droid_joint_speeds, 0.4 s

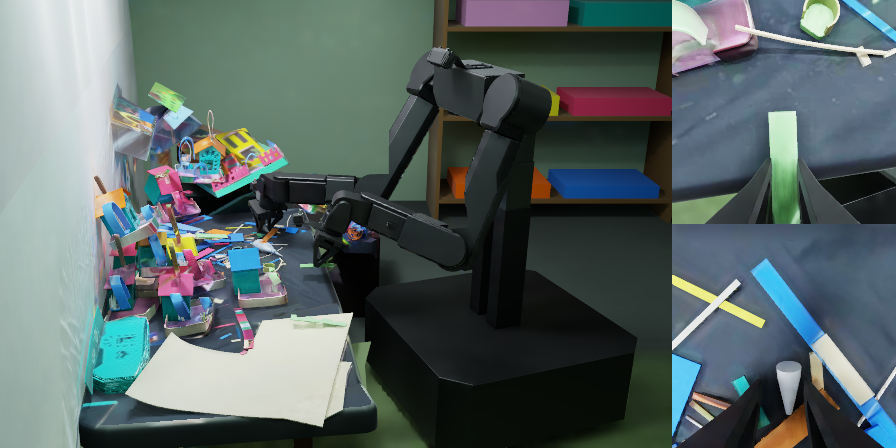R joints -34 -4 -32 -63 22 -52 70, 458 -406 15, 7 -36 -93, -98 -20 0, 32. L joints 22 -1 -50 88 11 30 -81, 413 -38 43, 37 -14 -92, -34 -94 0, 19. Camera 990 1686 810, -32 -88 -34, -94 34 0

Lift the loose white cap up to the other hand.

[0.00, 0.00, -0.01, 0.01, -0.02, 0.00, -0.03, 0.70, -0.02, -0.49, 0.38, 0.17, 0.37, -0.15, 0.11, 1.00]
